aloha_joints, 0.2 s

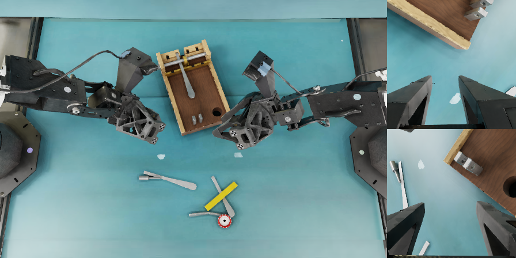R joints -12 0 49 -49 -12 84, 50 -59 88, 0 77 -64, 73 -44 -53, 45. L joints 9 -2 43 -10 17 -35, 57 86 75, 4 -53 -85, -60 -69 40, 24. Camera -134 -1 685, 28 1 -96, 1 -100 0
[0.158, -0.030, 0.748, -0.167, 0.293, -0.619, 0.37, -0.203, -0.008, 0.857, -0.853, -0.213, 1.469, 0.69]

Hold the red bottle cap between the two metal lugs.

[0.101, -0.067, 0.822, -0.172, 0.185, -0.545, 0.38, -0.097, -0.022, 0.840, -0.852, -0.046, 1.659, 0.67]
